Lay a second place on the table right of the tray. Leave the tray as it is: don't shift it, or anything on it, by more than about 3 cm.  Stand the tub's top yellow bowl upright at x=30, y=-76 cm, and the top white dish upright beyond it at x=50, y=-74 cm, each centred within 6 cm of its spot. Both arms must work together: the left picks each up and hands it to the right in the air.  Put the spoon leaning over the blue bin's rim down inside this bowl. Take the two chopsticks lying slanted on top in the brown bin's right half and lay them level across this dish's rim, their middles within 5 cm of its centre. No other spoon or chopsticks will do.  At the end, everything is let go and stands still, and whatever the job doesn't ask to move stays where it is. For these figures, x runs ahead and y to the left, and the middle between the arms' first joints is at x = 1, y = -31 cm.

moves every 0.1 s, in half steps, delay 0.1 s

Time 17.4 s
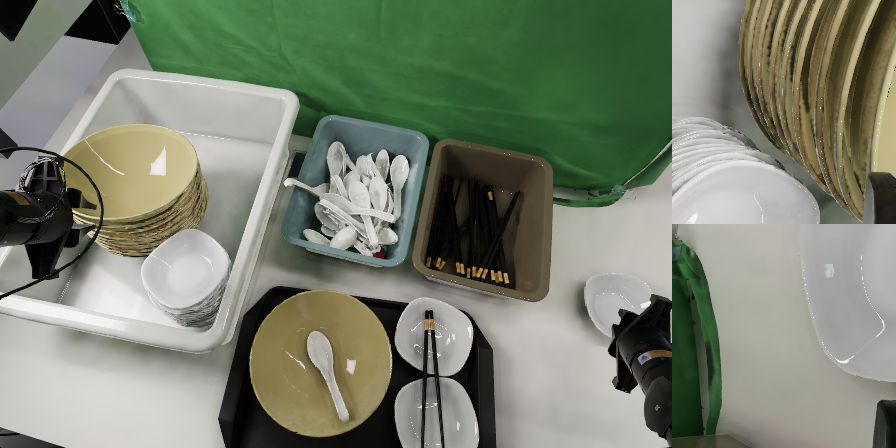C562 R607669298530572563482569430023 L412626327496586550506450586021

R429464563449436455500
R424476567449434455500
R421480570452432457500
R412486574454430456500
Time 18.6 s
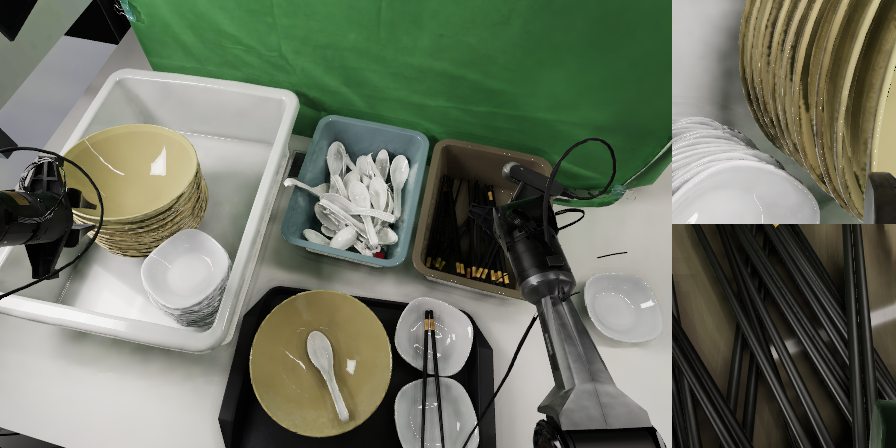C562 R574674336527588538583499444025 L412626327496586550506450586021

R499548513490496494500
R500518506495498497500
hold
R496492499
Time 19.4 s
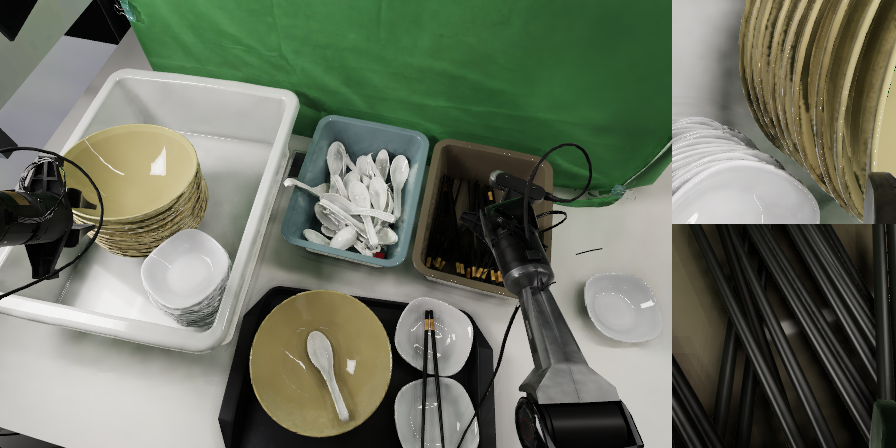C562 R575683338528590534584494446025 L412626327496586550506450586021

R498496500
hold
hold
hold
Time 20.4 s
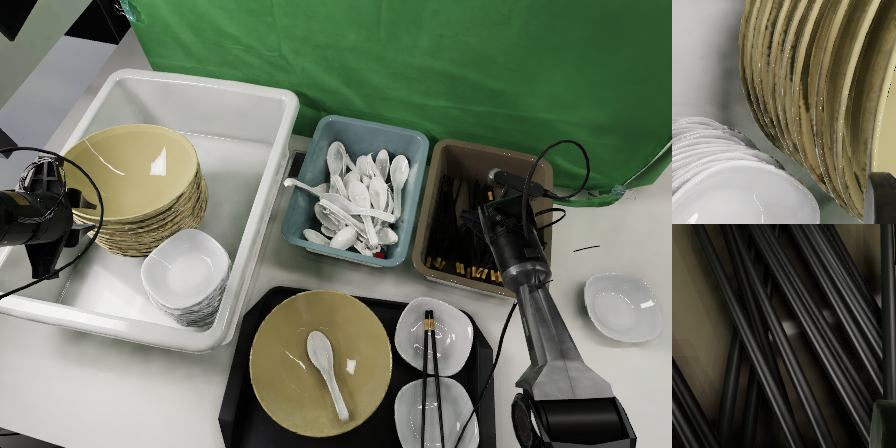C562 R575684339528590534585493447025 L412626327496586550506450586021

R506538500
R506532499
R506530500
R507522502
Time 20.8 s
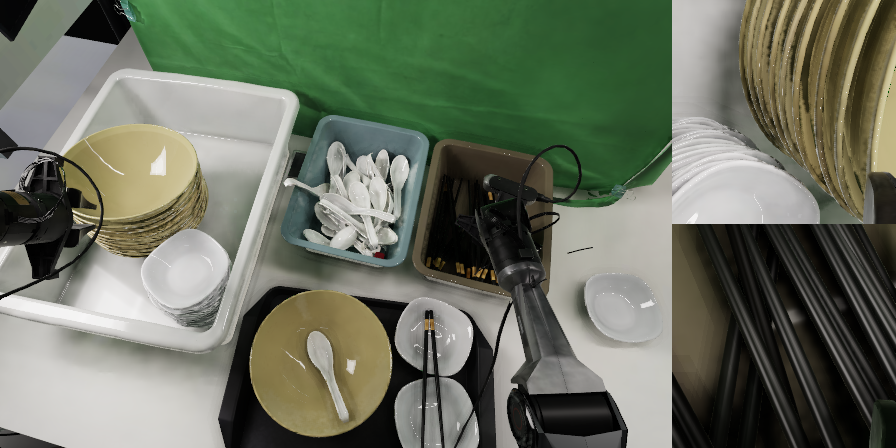C562 R575689339528591532585492448025 L412626327496586550506450586021

R507516502
R507512502
R507510502
R506510500
R506508500
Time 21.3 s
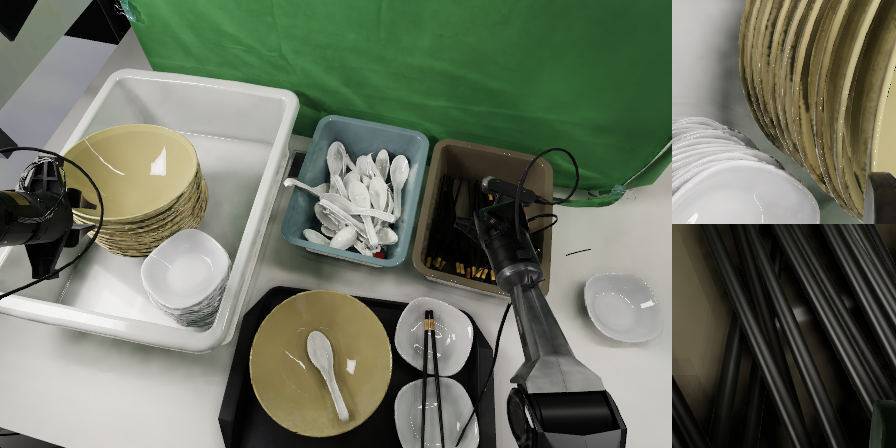C562 R575690339528591532585492449025 L412626327496586550506450586021

R506508500
R504504501
hold
hold
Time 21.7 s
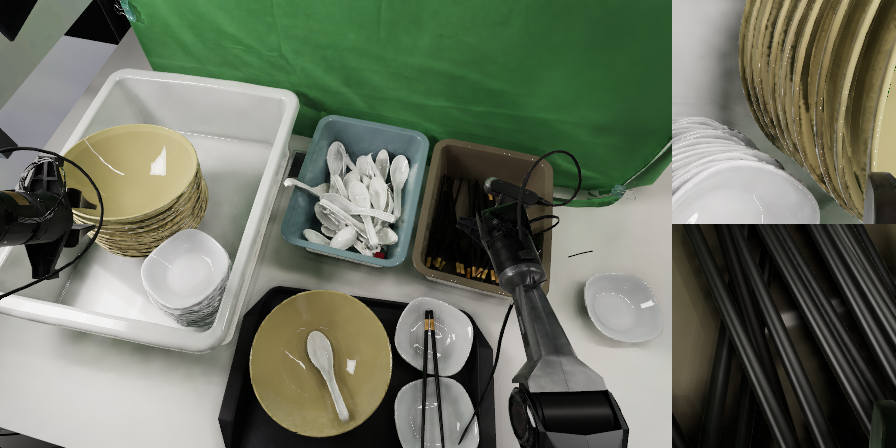C562 R576691340528591532585493448025 L412626327496586550506450586021

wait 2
R498508499
R498514499
R498514499
R497512497
R497512497
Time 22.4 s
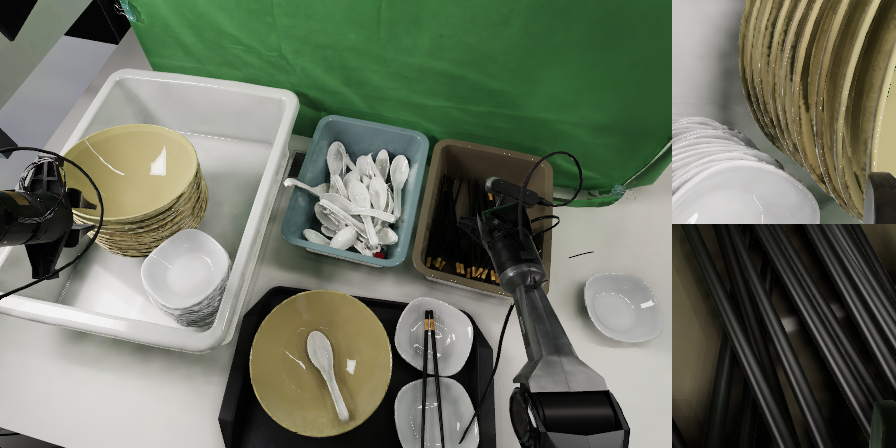C562 R576691340527590533585494447025 L412626327496586550506450586021

R497512495
R499512494
R499512494
R497510497
R499510496
R499510496
R497510497
R499508496
R499508496
R499508496
R499508496
R501506496
R501506496
R501500498
R501492496
R500492498
R500492500
R500492498500500500495
R500492498500498500495
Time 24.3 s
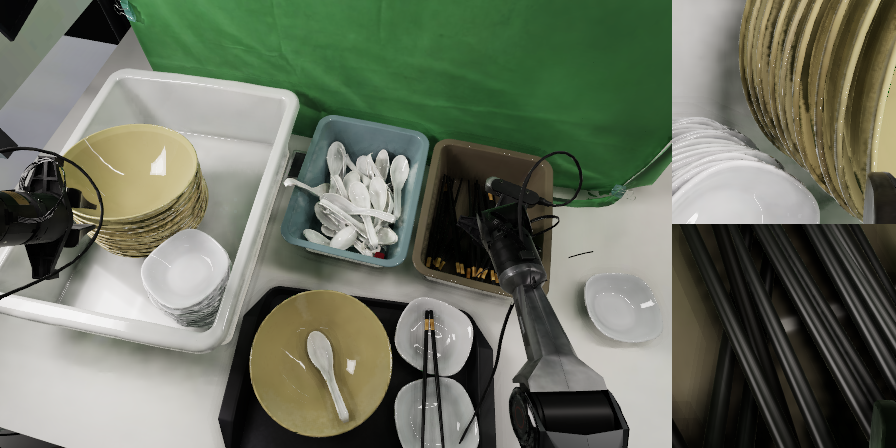C562 R576691340527590533585494447024 L412626327496586550506450586021

R500492500500498500492
R500492498500498500492
R500492498500500500492
R500492500500500502494
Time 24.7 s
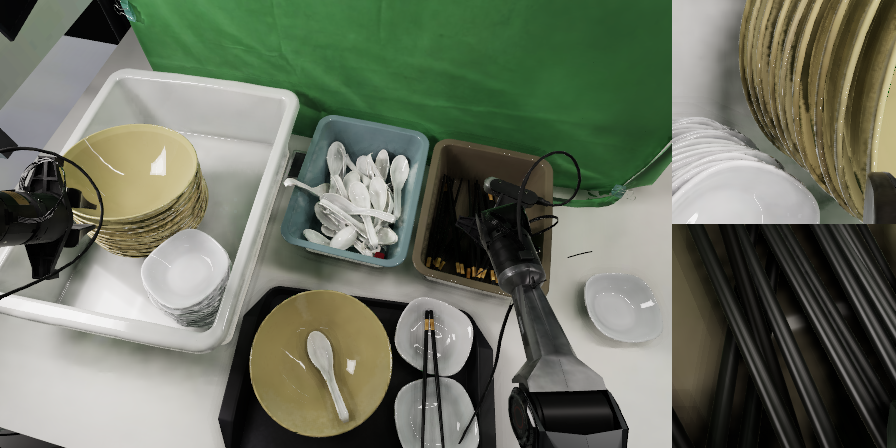C562 R576691340527590533585493448013 L412626327496586550506450586021

R500492500500500502495
R502492500500500502495
R502492500500502502495
R502492500500502502506
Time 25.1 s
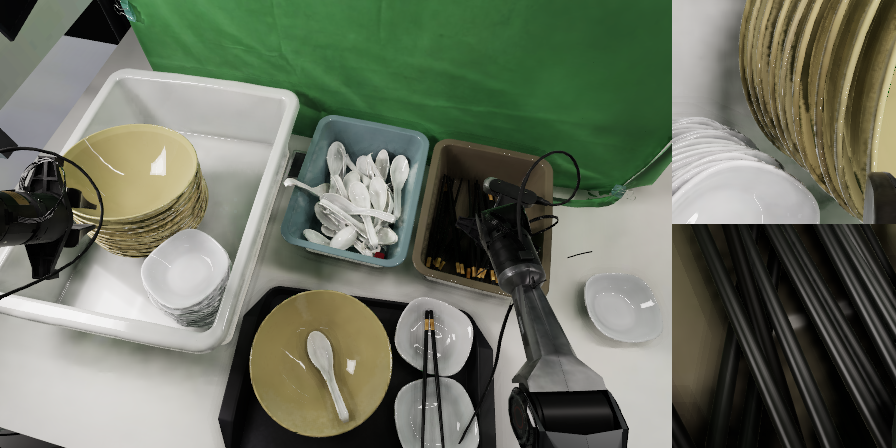C562 R576691340527590533585493449011 L412626327496586550506450586021

R502492500
R502494500
R500494502
R500494502
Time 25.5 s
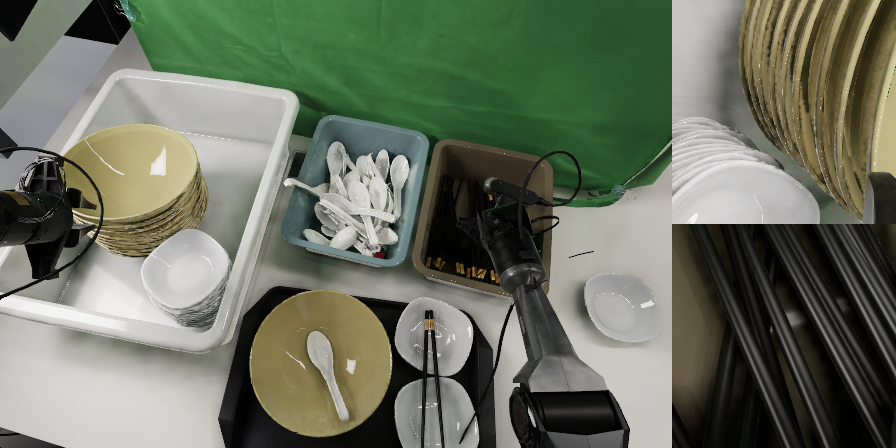C562 R576691340527591532585494448011 L412626327496586550506450586021

R500494502
R501496504
R501496504
R501496504
R501496504
R501496504
R500496502
R500496502
R500496502
hold
R500482500
R500466498
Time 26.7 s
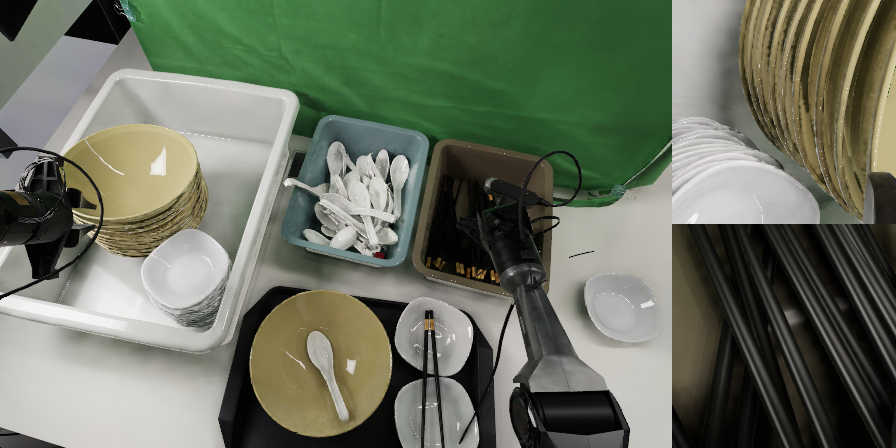C562 R576691339527591532585493448011 L412626327496586550506450586021

R500466500
R499472502
R499478504
R498482507
